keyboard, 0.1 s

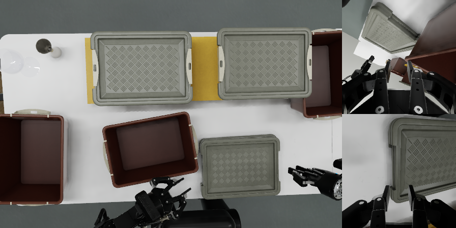R 501 921 -240, -36 93 12, -93 -36 -5, 34. L 111 871 -270, 78 57 28, -53 36 77, 34. Camera 1033, 8 100 -5, 100 -8 0

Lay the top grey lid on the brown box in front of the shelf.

R> a1 f4 s1 x1 L> d6 f2 s2 k5 q1 j1 x5
